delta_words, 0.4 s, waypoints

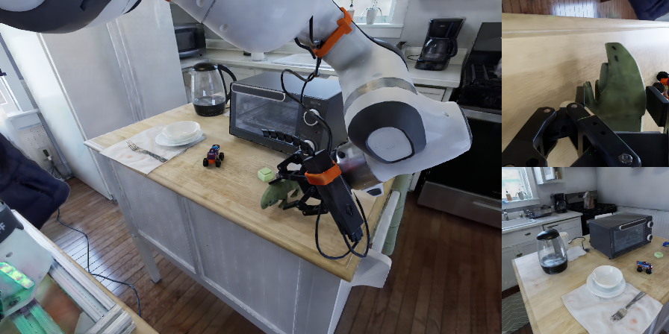R 54 360 451, -70 62 36, -46 -77 45, 62. Camera 410, -2 53 85, 100 3 0

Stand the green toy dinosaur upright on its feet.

R left 2 down 1 tipaway 0 close 40
